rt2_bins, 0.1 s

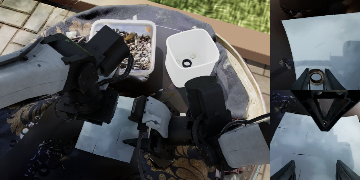R 320 -15 17, 14 88 -45, 99 -11 10, 49. L 346 63 21, 13 -4 -99, -21 -98 2, 19. Camera 14 -54 699, 51 5 -86, 8 -100 -1

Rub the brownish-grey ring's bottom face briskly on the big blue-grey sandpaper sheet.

0 128 128 128 128 129 128 125 122 120 128 129 127 122 220
